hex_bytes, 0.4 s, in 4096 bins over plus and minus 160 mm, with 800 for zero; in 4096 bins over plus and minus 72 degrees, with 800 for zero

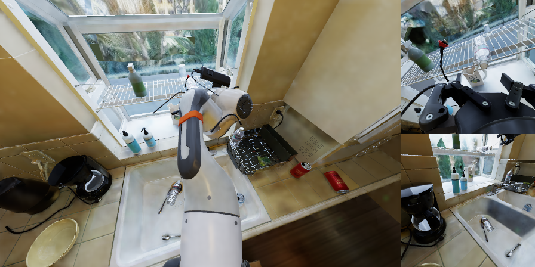R -19 320 569, -41 36 84, 88 40 26, 88. Camera 723, 0 74 67, 100 0 0

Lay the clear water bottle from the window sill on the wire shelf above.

806808808800800800000
